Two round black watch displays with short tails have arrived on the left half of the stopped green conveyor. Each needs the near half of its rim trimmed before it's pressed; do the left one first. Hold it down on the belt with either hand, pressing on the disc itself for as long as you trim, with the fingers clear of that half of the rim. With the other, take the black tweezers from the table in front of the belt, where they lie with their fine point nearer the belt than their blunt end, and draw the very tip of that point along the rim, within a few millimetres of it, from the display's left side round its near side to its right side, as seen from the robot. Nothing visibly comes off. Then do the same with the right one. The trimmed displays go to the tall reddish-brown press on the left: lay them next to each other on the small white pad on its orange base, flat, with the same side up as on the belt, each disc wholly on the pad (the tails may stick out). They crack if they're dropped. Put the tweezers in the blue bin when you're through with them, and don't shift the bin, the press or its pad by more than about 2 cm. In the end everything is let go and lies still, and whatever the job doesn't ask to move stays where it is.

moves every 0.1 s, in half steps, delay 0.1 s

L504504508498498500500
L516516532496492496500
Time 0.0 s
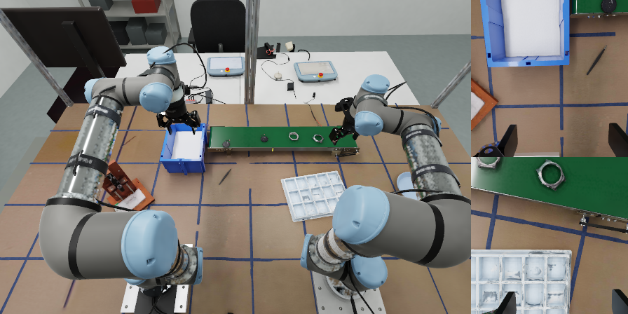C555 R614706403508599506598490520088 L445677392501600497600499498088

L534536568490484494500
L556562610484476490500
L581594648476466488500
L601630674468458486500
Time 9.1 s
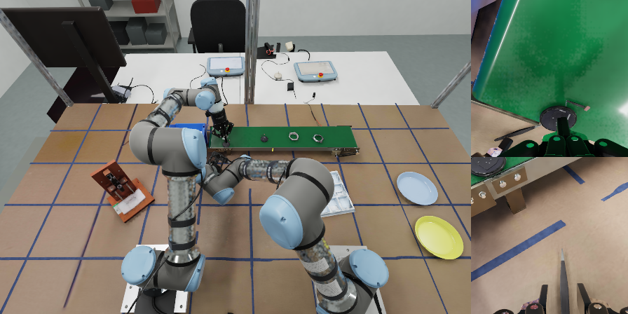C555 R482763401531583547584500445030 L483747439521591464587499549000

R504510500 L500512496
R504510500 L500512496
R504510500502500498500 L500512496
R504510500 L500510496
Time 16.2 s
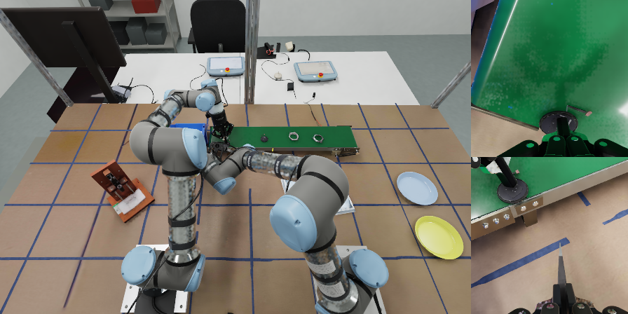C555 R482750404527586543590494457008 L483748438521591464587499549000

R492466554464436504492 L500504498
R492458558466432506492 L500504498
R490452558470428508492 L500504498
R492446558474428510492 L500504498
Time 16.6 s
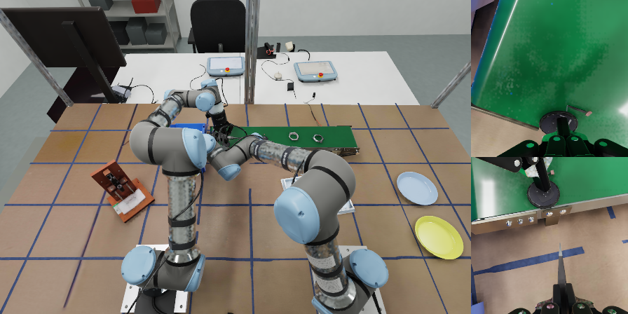C555 R481746410516593534598490482008 L483748438521591464587499549000

R492444558480430512492 L500504498
R494442554484432512492 L500504498
R494442550488438512492 L500504498
R496446544492446512492 L500504498
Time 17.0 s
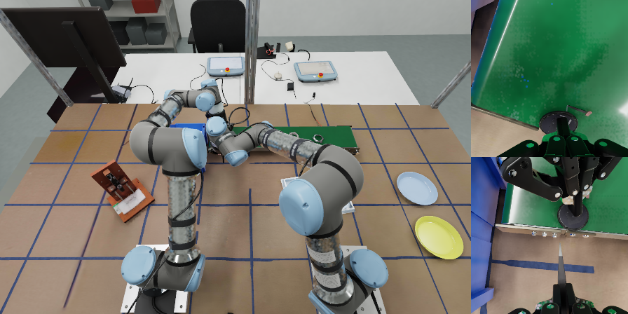C555 R480740416502596528599494512008 L483748438521591464587499549000

R496454538494456510492 L500504498
R498464528496468508492 L500504498
R500474520498478506492 L500504498
R500484512500488504492 L500504498
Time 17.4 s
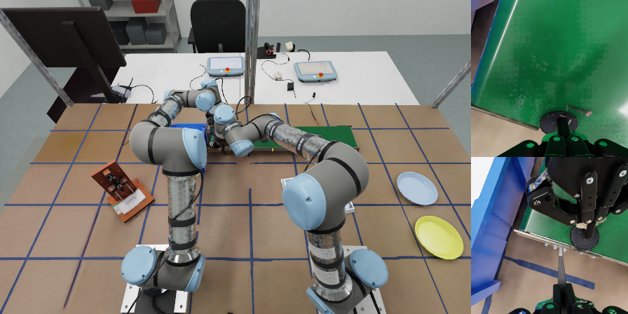C555 R480735420493597524595499532008 L483748438521591464587499549000

R500490508500494502492 L500506498
R502492506 L500504498
R500494504 L500504498
R502496504 L500504498
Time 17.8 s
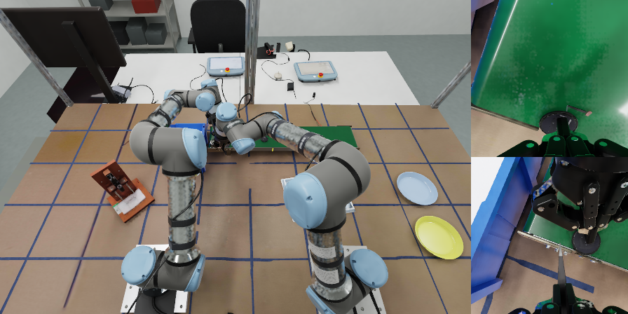C555 R480734421491597524593500536008 L483748438521591464587499549000

L500504498
L500504498
L500504498
L500504498
L500506498
L500504498
L500504498
L500504498
R500510506 L500504498
R502520512 L500504498
R502530520 L500504498
R504532522 L500506498
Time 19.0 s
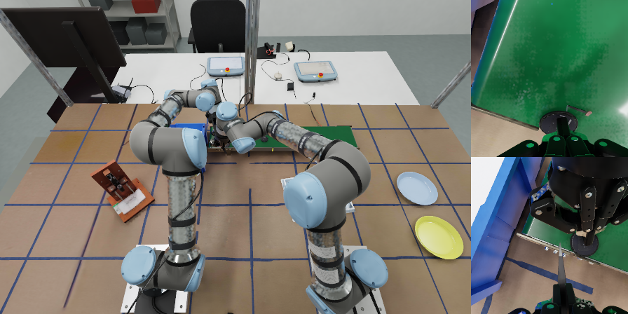C555 R480734422491597524594500535008 L483748438521591464587499549000

R504534524 L500504498
R506536524 L500504498
R508540526 L500504498
R506536522 L500504498
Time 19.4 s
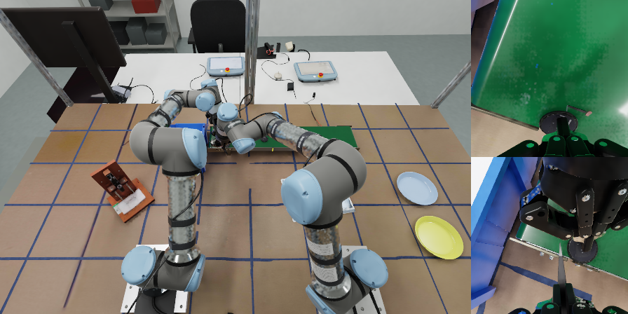C555 R481738425491597524594500535008 L483748438521591464587499549000

R506532518 L500504498
R506528514 L500504498
R506522510 L500504498
R508518508 L500504498
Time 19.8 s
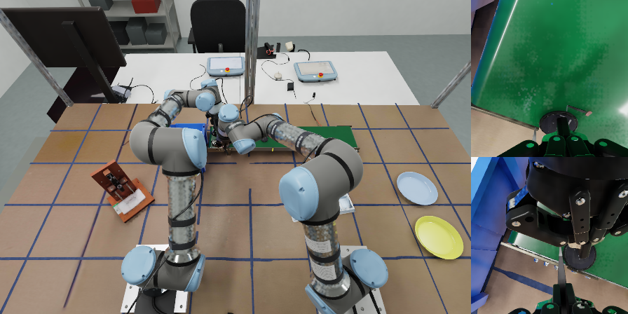C555 R481741427491597524594500535008 L483748438521591464587499549000

R506516498 L500504498
R504514488 L500504498
R504512482 L500504498
R504510478 L500506498
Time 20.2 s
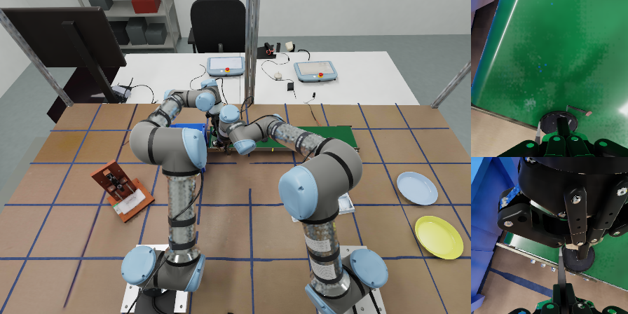C555 R482743427491597524594500535008 L483748438521591464587499549000

R506504476 L500506498
R506502474 L500504498
R510502474 L500504498
R512500476 L500504498
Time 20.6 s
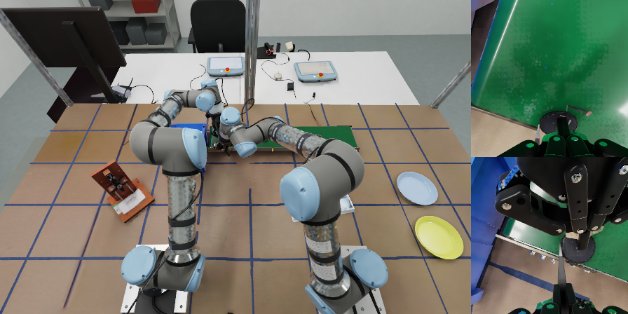C555 R483744425491597524594500535008 L483748438521591464587499549000

R514500478 L500504498
R516500480 L500504498
R518500484 L500504498
R522500488 L500504498
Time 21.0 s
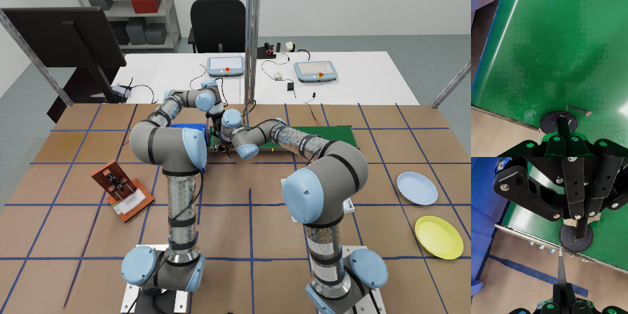C555 R485744422491597524594500535008 L483748438521591464587499549000

R524502492 L500504498
R526502496 L500504498
R526502498 L500504498
R526500502 L500504498
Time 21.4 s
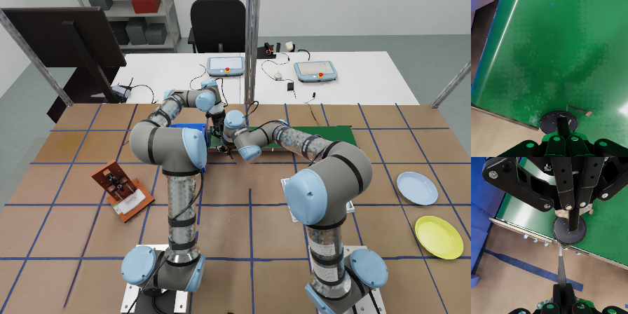C555 R487744421491597524594500535008 L483748438521591464587499549000

R524500506 L500504498
R524500508 L498504498
R522500512 L500504498
R520500514 L500504498
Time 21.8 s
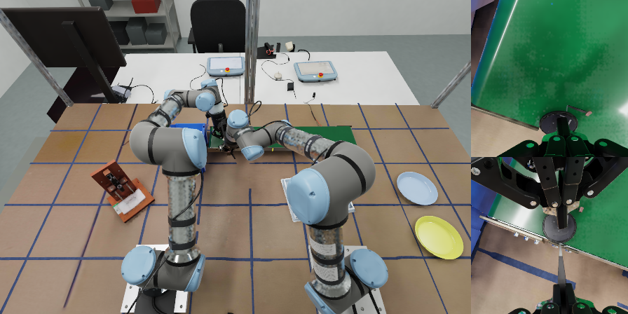C555 R490744421491597524594500535008 L483748438521591464587499549000

R518500518 L500504498
R516500520 L500504498
R512500522 L500504498
R508500524 L500504498
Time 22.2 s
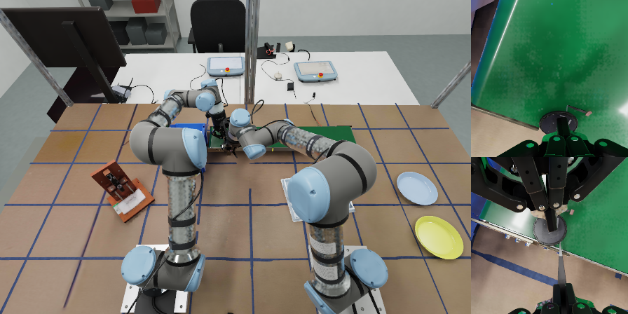C555 R493743423491597524594500535008 L483748438521591464587499549000

R504504526 L500504498
R502504526 L500504498
R504500522 L500504498
R506494516 L500504498
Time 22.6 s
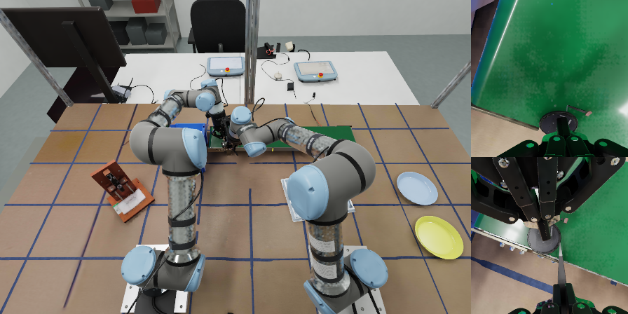C555 R493743426491597524594500535008 L483748438521591464587499549000

R512488506 L498500498
R514482498 L498496498
R520482490 L508488498
R526482486 L518482500498502500500
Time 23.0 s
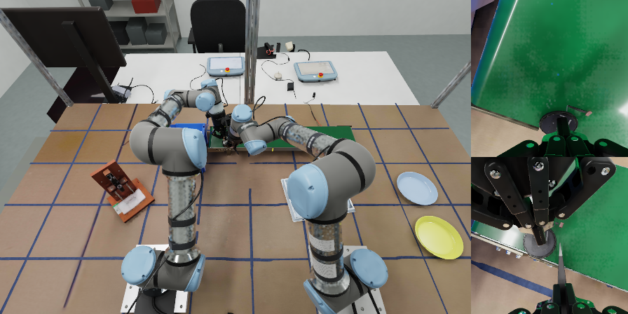C555 R494742427491597524594500535008 L483748438521591464587499549000

R530486482 L528476502
R532488482 L538472506
R532490482 L542470508500504500500
R532490482 L542470508
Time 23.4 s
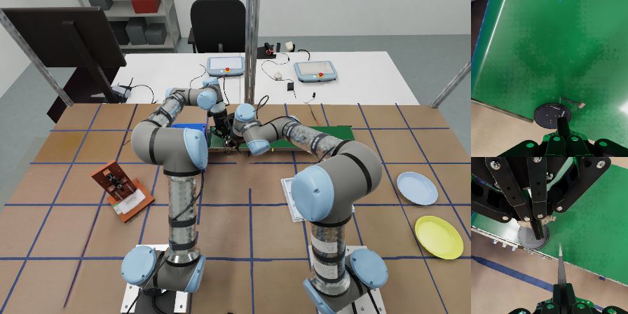C555 R498740426491597524594500535008 L485746438520590463588500548000

R530492484 L540472508
R532492486 L542476508
R534494490 L544480508
R536496492 L546484508
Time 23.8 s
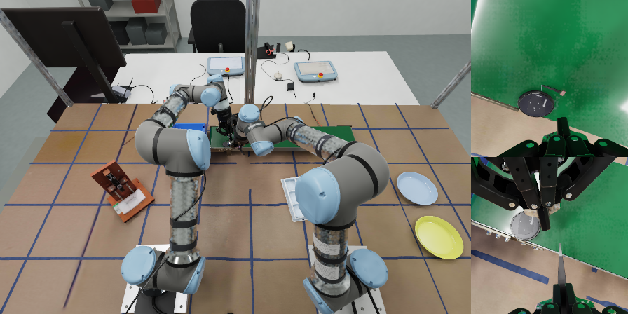C555 R501739424491597524594500535008 L490743439520590462588500547000

R536498494 L548486508500502500500
R536498496 L550488508
R536498496 L550490508
R538498496 L552490508502504500500
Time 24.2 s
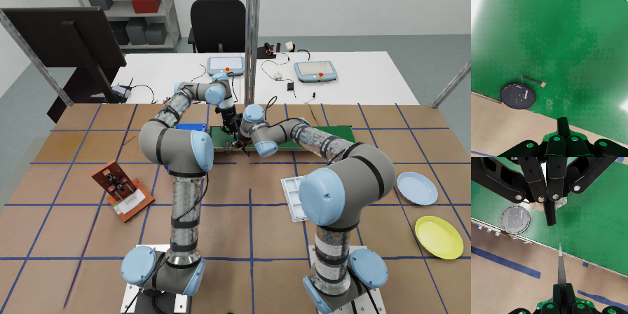C555 R506738423491597524594500535008 L495742440520590462589500547000

R530498498 L542492506
R530500498 L542492508
R530500500 L542492508
R532500502 L544494508
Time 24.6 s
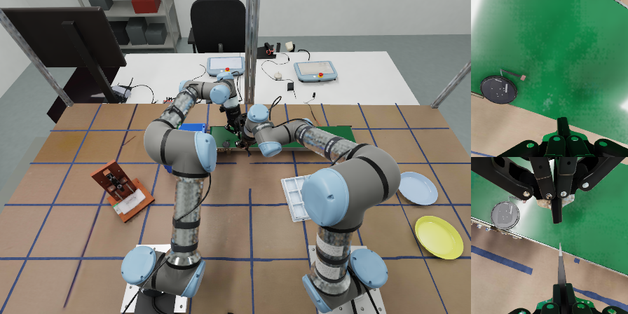C555 R510738423491597524594500535008 L501741441519591462589500545000

R534500502 L548494508500502500500
R536500502 L550494508
R538500502 L550494508
R538500502 L550494508500504500500
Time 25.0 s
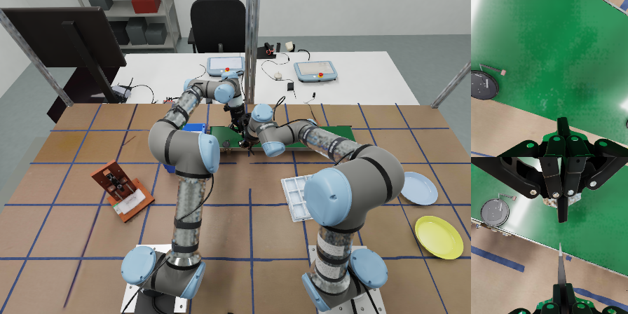C555 R514738423491597524594500535008 L506741442519591462589500545000

R530500502 L540494506
R530502504 L540494506
R530502504 L542496506
R532502506 L546496508
